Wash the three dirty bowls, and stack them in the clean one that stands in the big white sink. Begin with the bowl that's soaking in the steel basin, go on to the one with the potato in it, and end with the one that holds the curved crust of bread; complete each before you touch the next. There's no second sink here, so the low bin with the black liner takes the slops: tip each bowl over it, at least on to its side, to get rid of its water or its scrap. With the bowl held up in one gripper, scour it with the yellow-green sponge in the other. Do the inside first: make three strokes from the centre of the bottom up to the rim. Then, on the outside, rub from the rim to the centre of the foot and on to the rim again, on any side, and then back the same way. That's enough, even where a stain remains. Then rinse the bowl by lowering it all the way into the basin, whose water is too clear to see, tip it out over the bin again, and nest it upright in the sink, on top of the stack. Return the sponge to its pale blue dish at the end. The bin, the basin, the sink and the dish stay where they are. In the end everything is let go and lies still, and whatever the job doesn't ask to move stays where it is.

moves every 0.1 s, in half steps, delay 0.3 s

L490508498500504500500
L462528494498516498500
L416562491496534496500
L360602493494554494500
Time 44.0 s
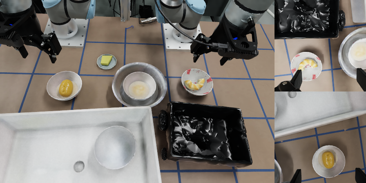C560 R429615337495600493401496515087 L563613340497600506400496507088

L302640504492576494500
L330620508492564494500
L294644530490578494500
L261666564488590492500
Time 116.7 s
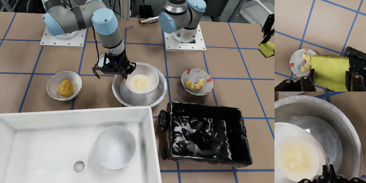C560 R495673363521598499403521515007 L619611356500600500536500407047

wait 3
R500512500
R500524500
R500536498
R500544500
R500540500
R498540502
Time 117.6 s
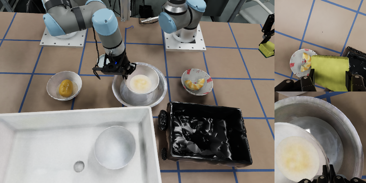C560 R495673363522598499403522515007 L619611356500600500536500407047

R498542502
R498546502
R498548502
R498542502
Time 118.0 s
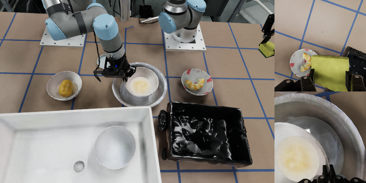C560 R495678363522598499403522515007 L619611356500600500536500407047

R498538502
R500532502
R500526502
R500522502
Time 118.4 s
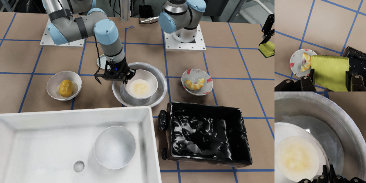C560 R495683363522598499403521515007 L619611356500600500536500407047

R498514502
R498510502
R498494504
R498480502
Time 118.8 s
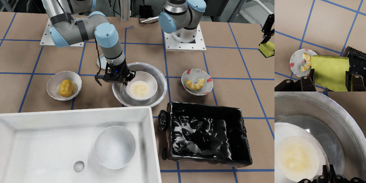C560 R495686363522598499403522515007 L619611356500600500536500407047

R498468502
R500456502
R500450500
R500448500
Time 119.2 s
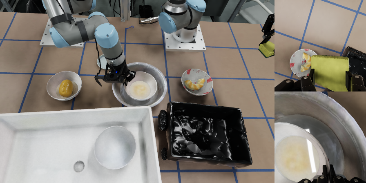C560 R495686363521598499403521515007 L619611356500600500536500407047

R500452500
R500452500
R500452500
R500450500
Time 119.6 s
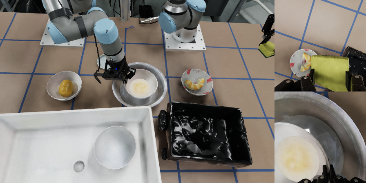C560 R495681363521598499403521515007 L619611356500600500536500407047

R500448500
R500448500
R500448500
R500452500
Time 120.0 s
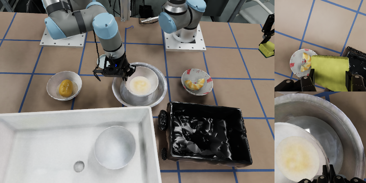C560 R495676363521598499403521515007 L619611356500600500536500407047

R500452500
R500452500
R500450500
R500448502
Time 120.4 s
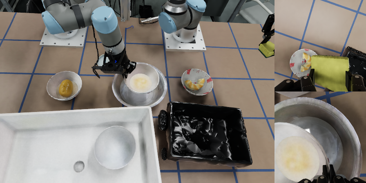C560 R495670363521598499403521515007 L619611356500600500536500407047

R500448502
R500446502
R502450502
R502462500
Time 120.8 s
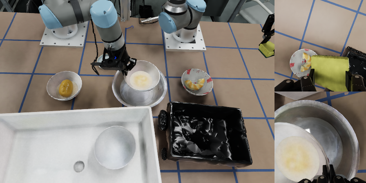C560 R495664363521598499403521515007 L619611356500600500536500407047

R502474500
R500486500
R500492502
R500494502
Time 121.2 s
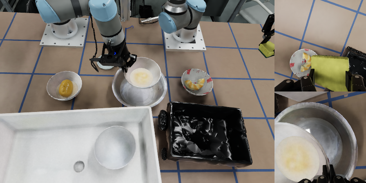C560 R495659363521598499403521515007 L619611356500600500536500407047

R500496502
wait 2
R504496496
R514490484
R530480464
R547472440
R569464415
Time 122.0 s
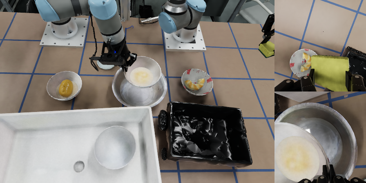C560 R495657363521598499403521515007 L619611356500600500536500407047

R587456393
R607452377
R623452367
R637454361
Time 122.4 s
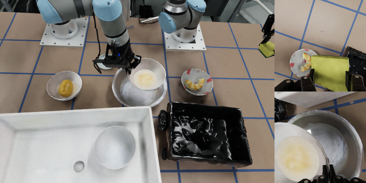C560 R500654356522598499403522515007 L619611356500600500536500407047

R647458361
R653464363
R657474370
R657482382
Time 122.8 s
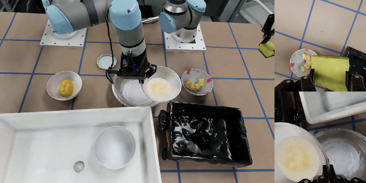C560 R514648341522598499403522515007 L619611356500600500536500407047

R653492397
R647500413
R637508427
R623514443
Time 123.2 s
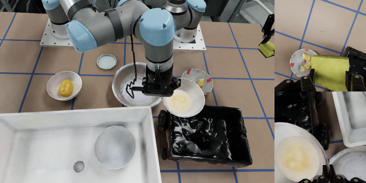C560 R535644323522598499403522515007 L619611356500600500536500407047

R608518455
R592518467
R572518477
R552514485
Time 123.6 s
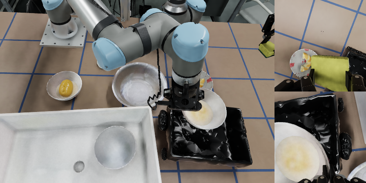C560 R550644315522598499403522515007 L619611356500600500536500407047

R532510494
R518508496
R510506500
R506504500
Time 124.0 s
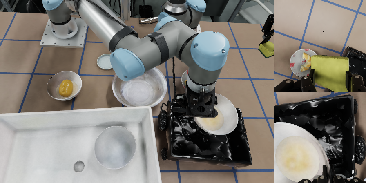C560 R559646311522598499403522515007 L619611356500600500536500407047

R502504500
hold
hold
hold
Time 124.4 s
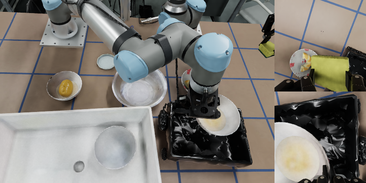C560 R561646311522598499403522515007 L619611356500600500536500407047

R500498492488492508493
R500494482476484516493
R500490476464478522493
R500484470458474526493
R500482468454472528493
R502480468452470530493
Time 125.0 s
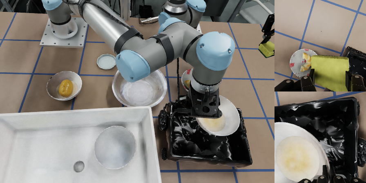C560 R561646310519598496403519511007 L619611356500600500536500407047

R502478468452470530493
R504474470452470530493
R504468470450470530493
R506468472450470530493
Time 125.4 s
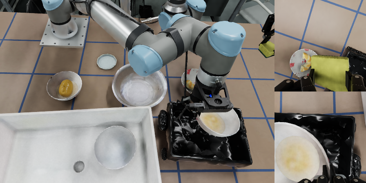C560 R561645306509597479400508497007 L619611356500600500536500407047

R506466474450470530493
R508466478450470530493
R508466480450470530493
R510466482452470530493
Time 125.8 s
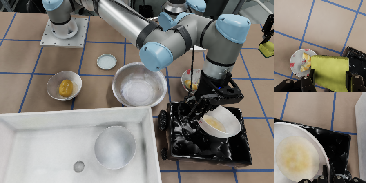C560 R561643302500592460401494484007 L619611356500600500536500407047

R512464484452470530493
R512464486452470530493
R512464488450470530493
R514464490450470530493
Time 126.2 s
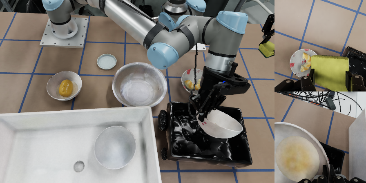C560 R562639300496582442406477475007 L619611356500600500536500407047

R514466494450472530493
R514466496450472530493
R516472498452472530493
R516476500452472532493
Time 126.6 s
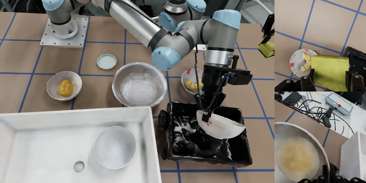C560 R564635298495567426414460470007 L619611356500600500536500407047

R516476502452472532493
R516478506452470532493
R516480508450470530493
R518480510450470530493
